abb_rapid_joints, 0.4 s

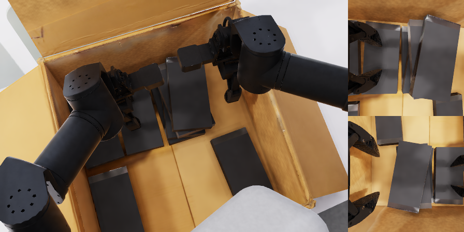R joints -55 -40 69 -90 14 51 74, 487 -231 89, 1 6 -100, 99 -12 0, 92. L joints -68 8 -92 -52 13 33 -54, 520 2 34, -2 -24 -97, -99 11 -1, 60. Camera 148 47 1132, 28 -12 -95, -40 -92 0
T_ROB_R: MoveAbsJ [-54.9,-40.1,69.1,-90.2,13.6,51.3,73.8], vmax, fine, tool0;
T_ROB_R: g_MoveTo 91.6;
T_ROB_L: MoveAbsJ [-67.6,8.3,-92.2,-51.8,13.3,32.8,-54.3], vmax, fine, tool0;
T_ROB_L: g_MoveTo 60.0;

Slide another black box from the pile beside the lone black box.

T_ROB_R: g_MoveTo 92.4;
T_ROB_L: MoveAbsJ [-66.2,6.7,-92.4,-48.3,13.1,30.5,-54.0], vmax, fine, tool0;
T_ROB_L: g_MoveTo 60.4;
